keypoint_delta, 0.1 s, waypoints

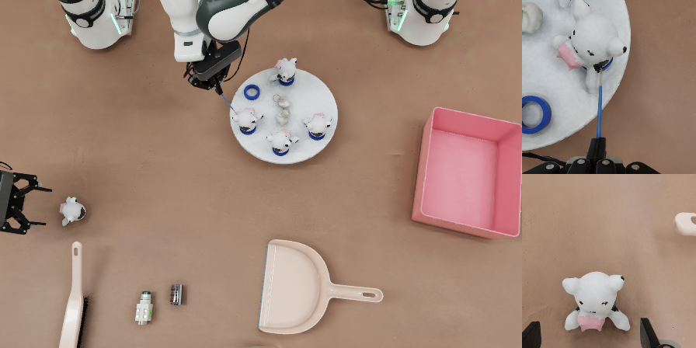R -579 948 250, 51 85 7, -7 12 -99, 84. L -138 896 564, 16 97 -20, -77 0 -64, 3. Camera 1047, -2 94 34, 100 2 0

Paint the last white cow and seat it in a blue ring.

R500500500501499504499501496 L501500496504500505497500499
